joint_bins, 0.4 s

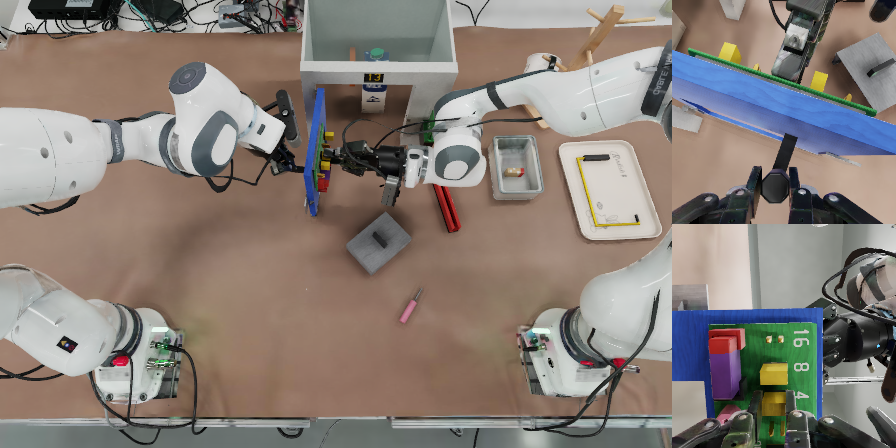R joints -17 45 61 -125 123 136 87, 396 45 221, 12 99 -1, -2 1 100, 20. L joints -31 -5 -13 -141 -28 153 55, 382 141 211, 9 -36 -93, -97 -24 0, 23. Camera -89 21 1043, 35 1 -94, 0 -100 -1

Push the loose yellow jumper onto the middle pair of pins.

128 130 129 129 129 130 128 106 128 128 128 128 127 129 130 0
